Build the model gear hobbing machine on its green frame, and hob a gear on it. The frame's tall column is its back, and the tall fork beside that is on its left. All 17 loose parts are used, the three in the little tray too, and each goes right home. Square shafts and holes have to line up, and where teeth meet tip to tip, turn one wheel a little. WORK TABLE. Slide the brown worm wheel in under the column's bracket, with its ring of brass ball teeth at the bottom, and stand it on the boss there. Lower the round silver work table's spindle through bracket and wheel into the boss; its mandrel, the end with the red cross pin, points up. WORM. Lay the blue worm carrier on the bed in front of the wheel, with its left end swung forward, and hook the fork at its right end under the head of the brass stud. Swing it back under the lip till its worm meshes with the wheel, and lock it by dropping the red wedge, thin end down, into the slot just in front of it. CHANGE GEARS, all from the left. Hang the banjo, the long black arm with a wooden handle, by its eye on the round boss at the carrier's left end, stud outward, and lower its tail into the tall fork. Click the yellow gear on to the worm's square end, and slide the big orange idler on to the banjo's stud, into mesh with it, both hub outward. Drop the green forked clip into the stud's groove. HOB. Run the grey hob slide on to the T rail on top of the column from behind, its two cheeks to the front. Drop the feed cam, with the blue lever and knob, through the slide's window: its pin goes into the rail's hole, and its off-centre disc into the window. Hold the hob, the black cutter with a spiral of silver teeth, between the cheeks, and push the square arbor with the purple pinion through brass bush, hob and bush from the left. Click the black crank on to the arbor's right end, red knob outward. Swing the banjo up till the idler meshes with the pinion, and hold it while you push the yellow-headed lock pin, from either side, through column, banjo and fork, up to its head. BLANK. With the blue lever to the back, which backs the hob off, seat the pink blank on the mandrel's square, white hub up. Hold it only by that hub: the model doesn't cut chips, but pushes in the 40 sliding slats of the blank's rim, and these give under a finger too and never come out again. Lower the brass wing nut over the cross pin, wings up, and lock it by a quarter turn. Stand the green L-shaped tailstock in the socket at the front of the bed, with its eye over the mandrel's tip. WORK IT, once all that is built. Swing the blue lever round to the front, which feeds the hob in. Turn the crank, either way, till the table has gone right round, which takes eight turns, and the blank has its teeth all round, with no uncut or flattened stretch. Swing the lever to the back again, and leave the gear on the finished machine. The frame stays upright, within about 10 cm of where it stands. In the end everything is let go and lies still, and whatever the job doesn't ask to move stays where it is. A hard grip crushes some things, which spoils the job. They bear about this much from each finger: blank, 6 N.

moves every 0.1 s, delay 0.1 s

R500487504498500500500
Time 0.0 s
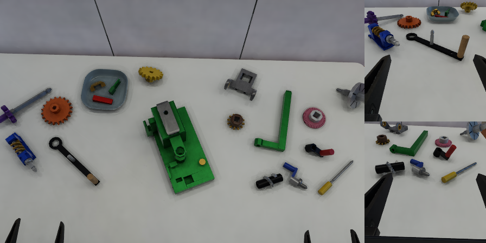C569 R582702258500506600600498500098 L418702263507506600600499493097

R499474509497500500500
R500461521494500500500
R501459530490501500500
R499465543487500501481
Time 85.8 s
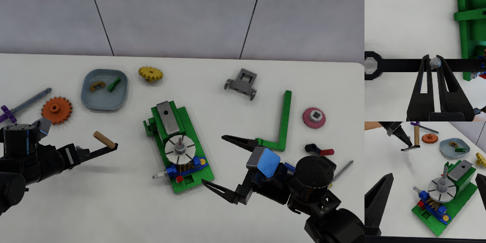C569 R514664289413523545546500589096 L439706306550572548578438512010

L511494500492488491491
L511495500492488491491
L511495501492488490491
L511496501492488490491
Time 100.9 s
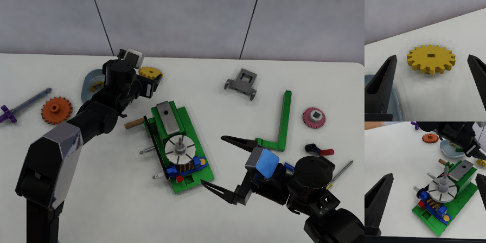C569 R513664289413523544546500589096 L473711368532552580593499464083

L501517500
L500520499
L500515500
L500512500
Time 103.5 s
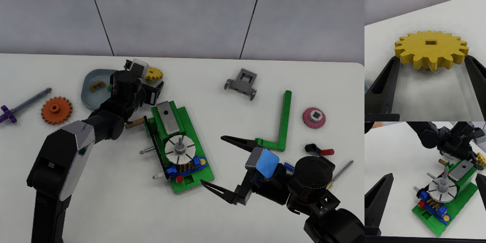C569 R513664289413523544546500589096 L475725369532552579593500463076

L498501502500500500460
L499500501500500500460
L499500500500500500460
L499500500500500500469
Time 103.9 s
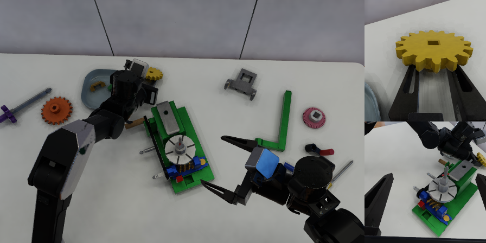C569 R513664289413523544546500589096 L474726370532552579593500463027

L500500501500500500477
L500499501500500500477
L499500500500500500477
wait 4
R509495494 L499486501
R517490488 L498472501
R524484483 L495460501
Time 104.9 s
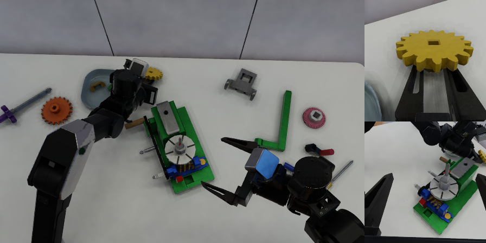C569 R514664288413525543545501589096 L474725370531554578593500463024

R527480482503501502500 L494453501
R528479482503501502500 L493454501
R520484489503501502500 L496471501
R520485490502502501500 L499472495499502502490
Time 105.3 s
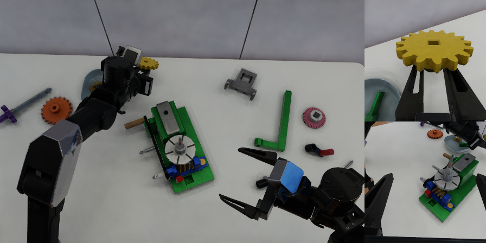C569 R522659281413524542544501590096 L472710370531553579593500463024

R521487486 L501470488496504505490
R521487487 L502466489498504504490
R518486488503502501500 L503461485500505503490
R517489490502502501500 L503466479497506504490
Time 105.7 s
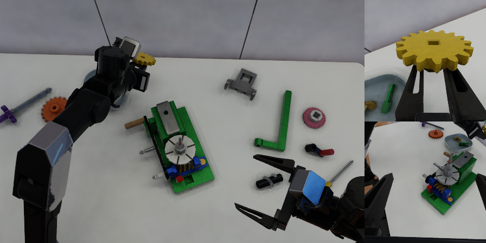C569 R528656277413524542544502590096 L471701367531558575591504459024

R513490491 L503472480497505504490
R509493496 L503473477498505505490
R504496498 L503477470496507507490
R502499500 L504479468495507506490
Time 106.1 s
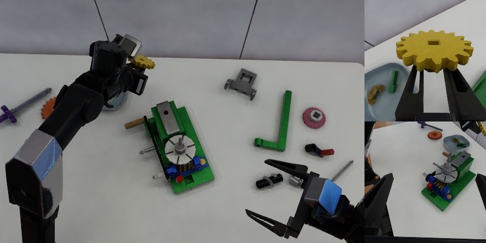C569 R532653274413523543545501589096 L471692358532565569587508452024

L504481467495507506490
L504487464495508508490
L504490463495508508490
L503493462494508508490
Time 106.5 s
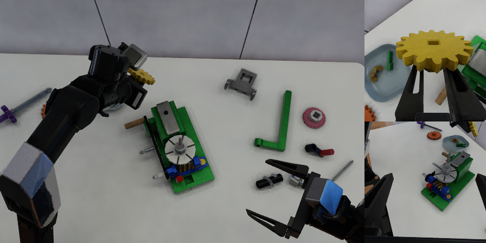C569 R532653274413523544545501589096 L472687344531574559581513442024

L502495462494508508490
L502497465494508508490
L502499465494508508490
L501502463494509509490
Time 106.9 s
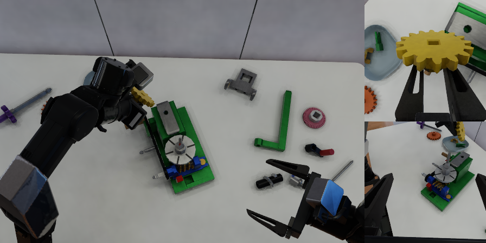C569 R532653274413523544545501589096 L472686330528583549572516433024

L500502467495508508490
L499505466494508508490
L499509464493509509490
L500509467494508508490
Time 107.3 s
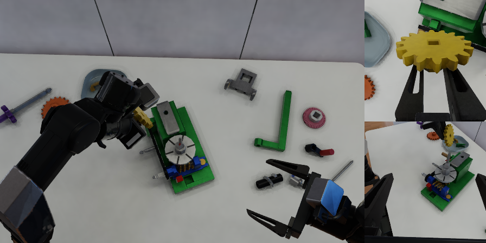C569 R532653274413523544545501589096 L471688318523589540562518424024

L500512469495508508490
L499517468494509509490
L499520468494509509490
L499524471495507508490
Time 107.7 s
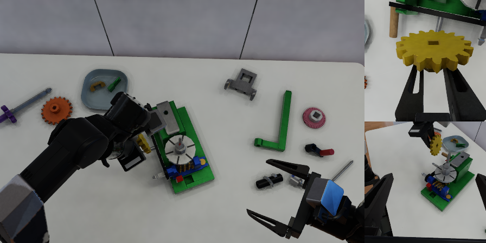C569 R532653274413523544545501589096 L471694305516594530551518416024

L500527473495506507490
L500528474495506506490
L500518483497504504490
L499516486498503504490
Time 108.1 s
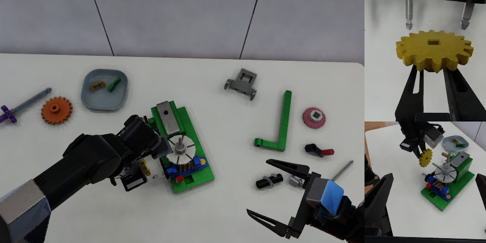C569 R532653274413523544545501589096 L471704296509597522542516411024

L501516487499503503490
L500517486498503503490
L500514488498503503490
L500509492499502502490
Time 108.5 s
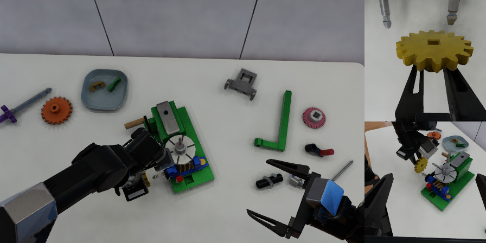C569 R532653274413523544545501589096 L471710291506598519538515409024

L503507495
L504506497500501501490
L505506497
L505507498
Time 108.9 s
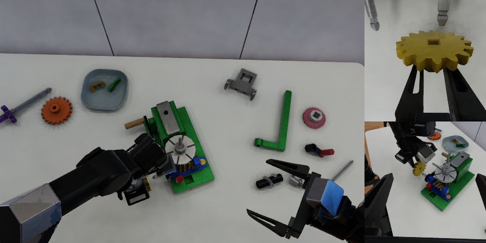C569 R532653274413523544545501589096 L471713289505598518536515408024

L505507498500501501490
L505507498
L503505498
L501502499
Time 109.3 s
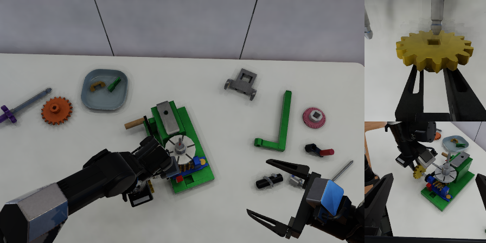C569 R532653274413523544545501589096 L473715289505598518535515408024

L501500499
hold
hold
hold
hold
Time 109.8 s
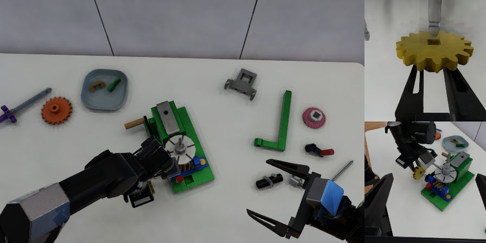C569 R532653274413523544545501589096 L473715288505598518535515408024

hold
L502500502501500501490
L505500503503500502490
L507500503505500502490
L508500503506500502490
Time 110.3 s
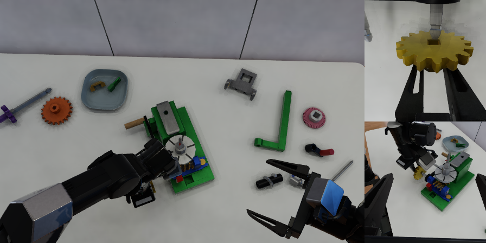C569 R532653274413523544545501589096 L474716289502598521535519408024

L508500503507500502490
L508500503507501503490
L509500503507501503490
L510500504508500502490
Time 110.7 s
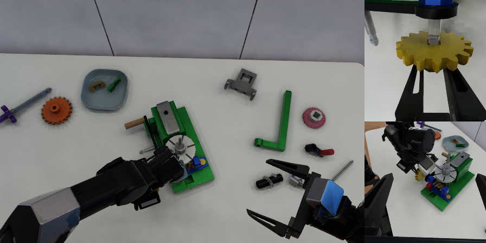C569 R532653274413523544545501589096 L476715290498595530534529410024

L512501505506500501490
L513501505505500500490
L507500503
L507500503
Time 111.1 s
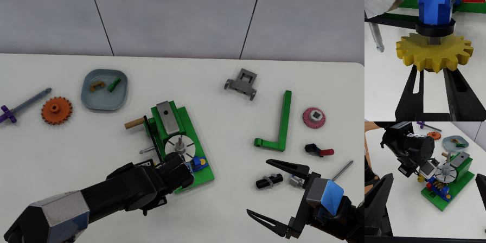C569 R532653274413523544545501589096 L479715291496593537533536413024

L507500504
L507500503
L509500504501500500490
L509500505
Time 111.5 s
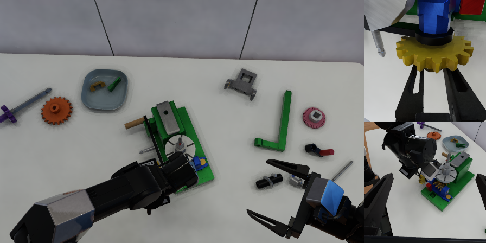C569 R532653274413523544545501589096 L481715292495593537533537413024

L508500504
L507501503
L507501503
L507501503
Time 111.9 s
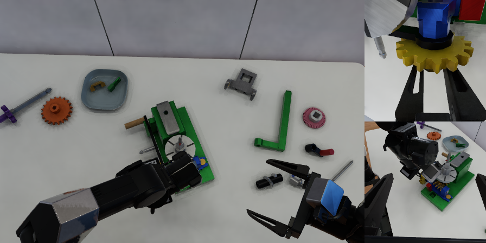C569 R532653274413523544545501589096 L482715292493593537532537413024

L507501503
L507500503
L507500503
L506500503
L505500503
L505500503
L505500503
L505500503
L505500503
L505500503
L505500503
L505500503
L505500503
L505500503
L502500501501500499490
L499500500500500500490
L500500500500500500524
L500500500500500500524
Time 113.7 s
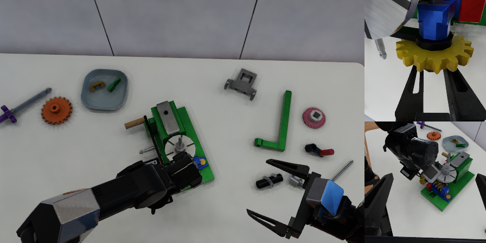C569 R532653274413523544545501589096 L482715292493592538532538413025

L499500500500500500519
L496500498
L496500498
L496499498
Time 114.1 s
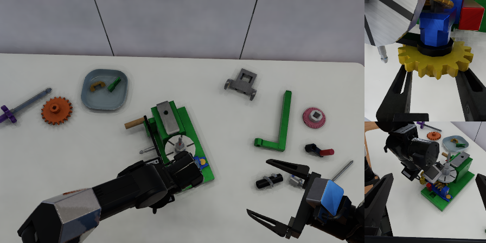C569 R532653274413523544545501589096 L483715293495592539533538414046

L496500498
L498492495
L499484493
L503475490
L503471489
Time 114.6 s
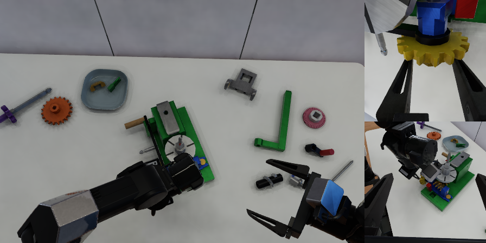C569 R532653274413523544545501589096 L482712291493593537532538413046

L503481493
L502492498
hold
hold
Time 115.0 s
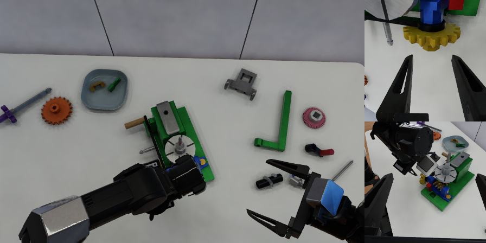C569 R532653274413523544545501589096 L483705289495592538532537413046

hold
hold
L498487503500502501500
L497474506499503502500
L488475516499506503500
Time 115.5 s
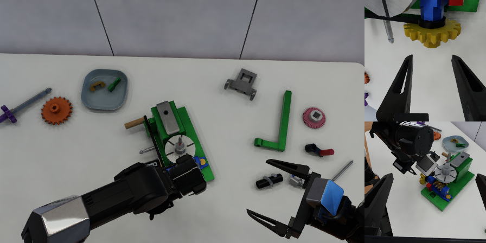C569 R532653274413523544545501589096 L482703288493593537530537412046

L479483524498509504500
L472490525497508506500
L471495524497508506522
L470500524496509506522
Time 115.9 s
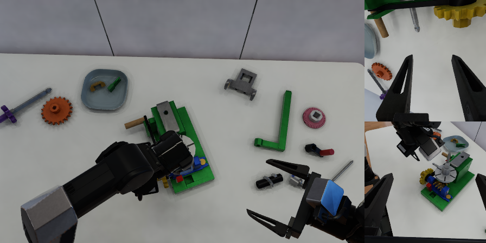C569 R532653274413523544545501589096 L475696297491593536514537408051

L470503523496508506513
L469504522497508505500
L468504522497509505500
L468504520497508505500
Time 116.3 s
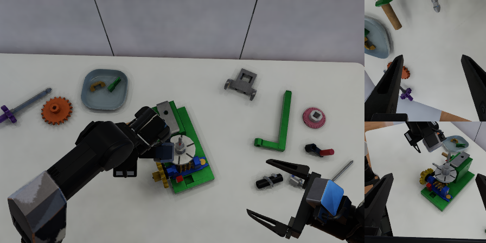C569 R532653274413523544545501589096 L464697306487594533497533406068

L469504521497508505500
L469505521497509506500
L469505521497508505500
L469505521497508505500
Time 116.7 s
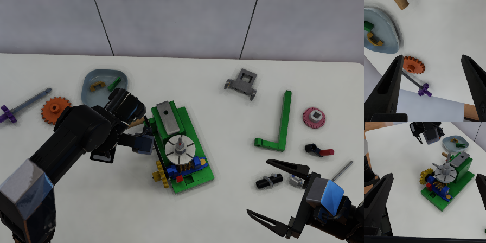C569 R532653274413523544545501589096 L452699314484594531480528406068

L468505522496509506500
L469505523496509506500
L468505523497509506500
L468505522497509506500
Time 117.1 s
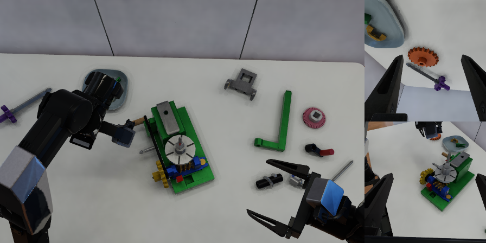C569 R532653274413523544545501589096 L440701322480594529464520409068

L467505523497508506500
L479504515498504503500
L478505513498505503500
L473506515497509505500
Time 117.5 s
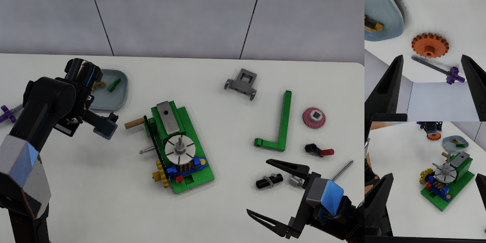C569 R532653274413523544545501589096 L430703329476593527453513413068

L466506520497508506500
L476506515498504504500
L480508511498503503500
L480508510497505503500
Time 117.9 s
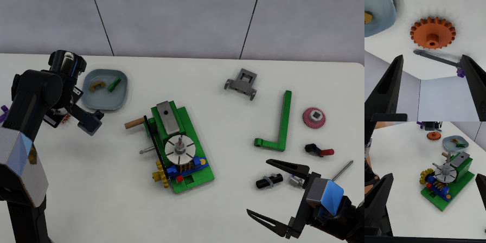C569 R532653274413523544545501589096 L420705335473593526443506418068

L479506511498504503500
L482506509499503502500
L488505506499503502500
L491505505
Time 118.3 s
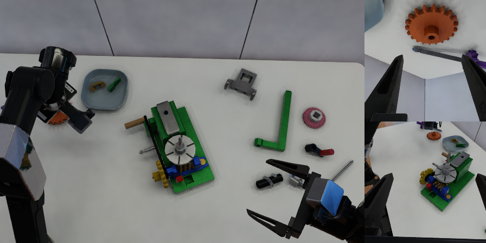C569 R532653274413523544545501589096 L414707338471592526438502422068

L493506504
L493507504499501501500
L493507503
L494506504
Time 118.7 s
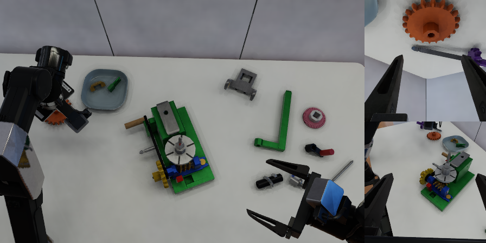C569 R532653274413523544545501589096 L412709340470592526436501423068

L494506503499501501500
L495505503
L496503502
L498501501
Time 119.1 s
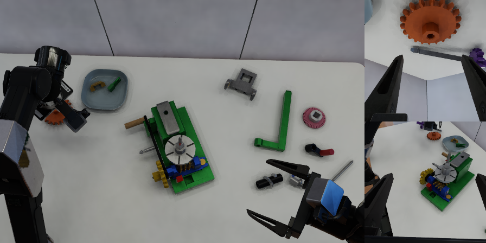C569 R532653274413523544545501589096 L410711341470592525436499423068

hold
hold
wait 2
L500506501501493500485
L501512502501485500485
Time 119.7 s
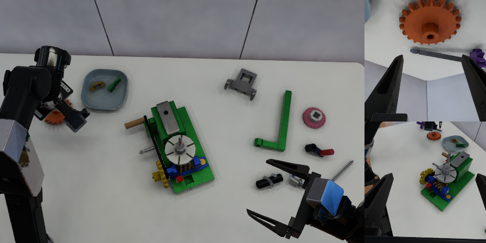C569 R532653274413523544545501589096 L410711341469592525437500422065

L500519503500488500491
L498521504499496500500
L497517502499498500500
L497513501
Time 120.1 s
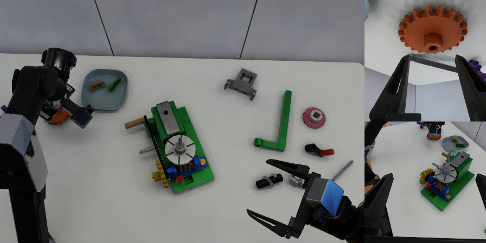C569 R532653274413523544545501589096 L409718342466592521447500415054

L497509501500498500500
L497508500
L497507501
L497508500
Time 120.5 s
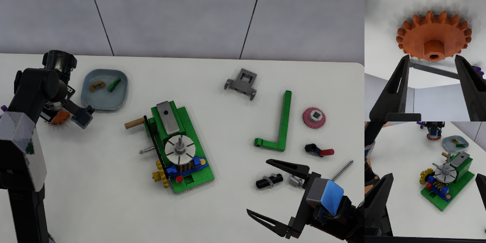C569 R532653274413523544545501589096 L408721343466592521448500414054

L497508501
L497508500
L498505500
L499502499499500500460
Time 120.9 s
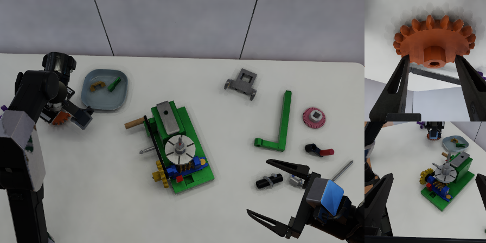C569 R532653274413523544545501589096 L407724344466592521449500414054

L500500500500500500460
L501500499500500500460
L501500499500500500477
L501500500500500500477
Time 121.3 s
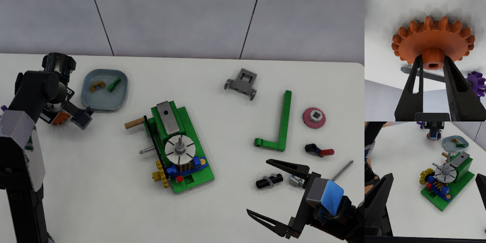C569 R532653274413523544545501589096 L407724343465592520449500414024

L500500500500500500477
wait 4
L500485499
L500471498
L507471493501497493490
L514478489502495487490
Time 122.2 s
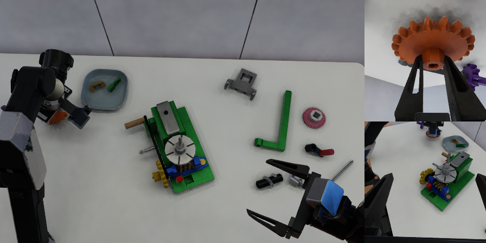C569 R532653274413523544545501589096 L407719342467592519450500414024

L517488485501493484490
L518493484500492483490
L519494484499492482490
L518495484499492482490
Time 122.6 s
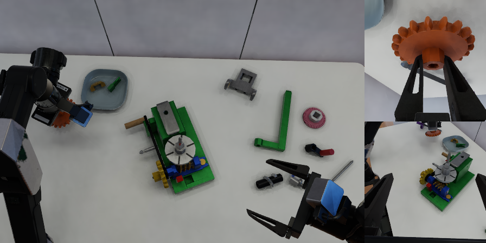C569 R532653274413523544545501589096 L415714337487598518459511409024

L518494484498491483490
L519492485498491483490
L520494487499491483490
L519495488499491483490
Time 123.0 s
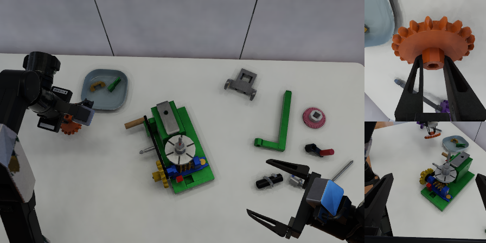C569 R532653274413523544545501589096 L423712331510598515475517405024

L520495491499490483490
L520496493499489483490
L520498494500490484490
L520498494500490484490
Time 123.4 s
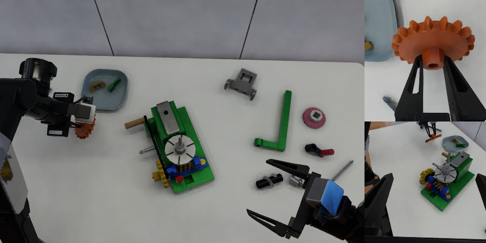C569 R532653274413523544545501589096 L432711328532593516493519402024

L520499495499490483490
L521500495499490483490
L520503494500490483490
L520503492500491483490
